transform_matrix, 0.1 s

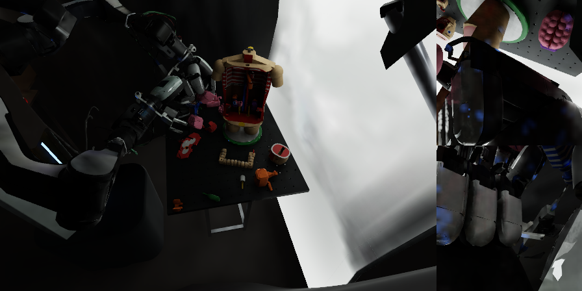R 381 39 153, 20 65 -73, -54 -55 -64, 29, tips 51 106 74, 54 52 79, 28 80 14, 41 79 -2, 54 79 -14. L 444 45 184, 43 -90 -2, 58 30 -75, 39, tips 38 -107 75, 38 -41 77, 23 -73 15, 37 -72 0, 52 -72 -12. Camera 352 -564 630, 14 64 -76, 97 -23 -2
right matrix: 0.820 -0.536 0.202 0.381 -0.522 -0.554 0.648 0.039 -0.235 -0.637 -0.734 0.153; gripper: 0.029; thumb: 0.051 0.106 0.074; index: 0.054 0.052 0.079; middle: 0.028 0.080 0.014; ring: 0.041 0.079 -0.002; little: 0.054 0.079 -0.014
left matrix: -0.688 0.583 0.432 0.444 -0.313 0.300 -0.901 0.045 -0.655 -0.755 -0.024 0.184; gripper: 0.039; thumb: 0.038 -0.107 0.075; index: 0.038 -0.041 0.077; middle: 0.023 -0.073 0.015; ring: 0.037 -0.072 0.000; little: 0.052 -0.072 -0.012

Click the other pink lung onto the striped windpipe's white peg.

right matrix: 0.822 -0.531 0.207 0.386 -0.522 -0.557 0.646 0.034 -0.227 -0.639 -0.735 0.154; gripper: 0.021; thumb: 0.051 0.104 0.074; index: 0.054 0.053 0.078
left matrix: -0.688 0.583 0.432 0.444 -0.313 0.298 -0.902 0.045 -0.655 -0.755 -0.023 0.184; gripper: 0.023; thumb: 0.039 -0.107 0.075
